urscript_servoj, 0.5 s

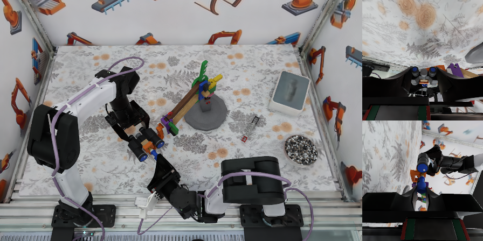R joints 89 110 29 72 48 -90, 158 59 107, 76 64 -11, -1 19 98, 23. L joints -22 103 78 -67 6 -60, 260 143 90, -8 -12 -99, 63 -77 4, 65. Camera -177 -3 948, 50 -1 -87, 0 -100 1
servoj([1.5618, 1.9272, 0.5047, 1.2479, 0.8397, -1.5755]) # right
rq_move(191) # right
servoj([-0.3827, 1.7950, 1.3583, -1.1693, 0.1123, -1.0425]) # left
rq_move(74) # left

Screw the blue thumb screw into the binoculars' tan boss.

servoj([1.5323, 1.9818, 0.5516, 1.2714, 0.8192, -1.5949]) # right
rq_move(255) # right
servoj([-0.3825, 1.7950, 1.3584, -1.1703, 0.1149, -1.0432]) # left
rq_move(185) # left
